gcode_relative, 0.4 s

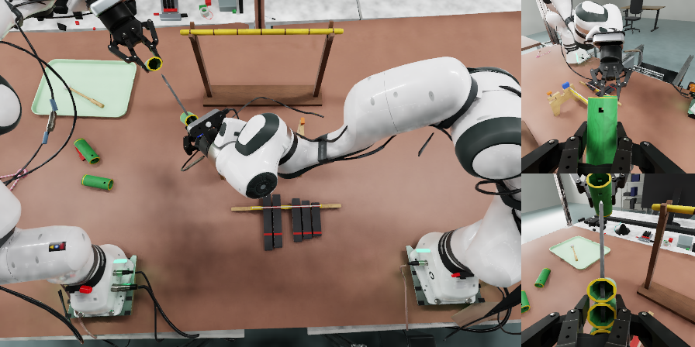R 352 200 269, 70 51 -50, 58 -81 -2, 40. L 489 299 372, -65 -54 -54, -62 78 -5, 40. Camera -90 16 1039, 36 1 -93, -3 -100 -2

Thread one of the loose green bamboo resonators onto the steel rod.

T1 G91 G1 X0.0 Y0.0 Z0.0 A0.0 B0.0 C0.0 S0.0
T2 G91 G1 X-0.5 Y0.7 Z0.3 A0.1 B0.2 C0.0 S0.0
